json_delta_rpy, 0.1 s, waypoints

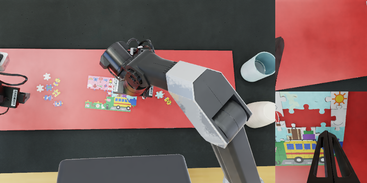R 311 -60 35, 3 2 -100, -14 -99 -3, 1. L 308 272 82, 27 -6 -96, -21 -98 1, 95. Camera 150 -3 852, 19 -9 -98, -4 -100 8

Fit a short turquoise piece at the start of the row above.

{"right": {"position": {"x": -1.1, "y": -7.4, "z": 0.0}, "rotation": {"roll": -0.1, "pitch": 0.3, "yaw": 0.0}, "grip": 0.42}, "left": {"position": {"x": 0.5, "y": 0.8, "z": -0.4}, "rotation": {"roll": 0.2, "pitch": -0.6, "yaw": 0.6}}}
